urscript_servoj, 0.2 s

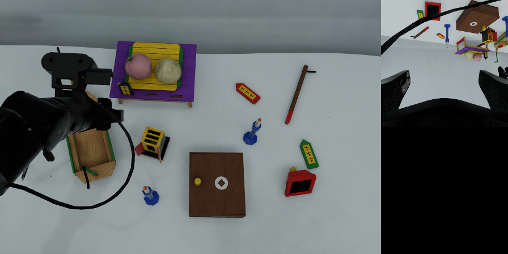R joints 5 1 -28 9 62 -10, 105 -255 302, 80 29 -53, -35 94 -1, 100. L joints -16 98 -69 11 40 -22, 404 213 222, 46 -2 -89, 1 100 -1, 47. Camera 163 18 791, 36 2 -93, 6 -100 0
servoj([0.0848, 0.0198, -0.4894, 0.1621, 1.0884, -0.1832]) # right
rq_move(0) # right
servoj([-0.2825, 1.7156, -1.2078, 0.1906, 0.6937, -0.3865]) # left
rq_move(136) # left

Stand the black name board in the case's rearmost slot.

servoj([-0.3041, 1.8633, -1.3459, 0.2356, 0.6759, -0.4445]) # left
rq_move(138) # left
